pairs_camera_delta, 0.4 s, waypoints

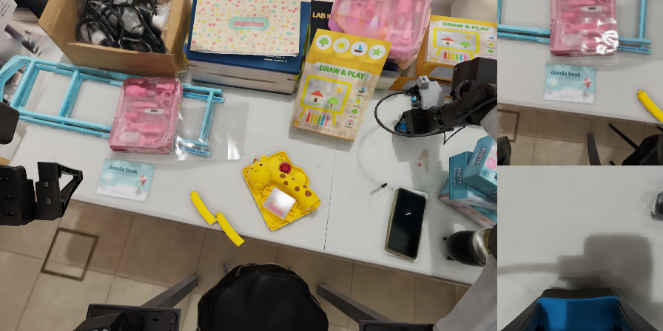R 429 -107 694, -7 1 100, 99 -15 8, 45. L -293 13 356, 1 -21 98, 100 6 0, 98. Camera 659, 1 -28 -96

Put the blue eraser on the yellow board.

R: position x=-38 y=-10 z=-69 rotation rx=+0.7 ry=+1.2 rz=+3.0 grip=-45 | L: position x=+0 y=+0 z=+0
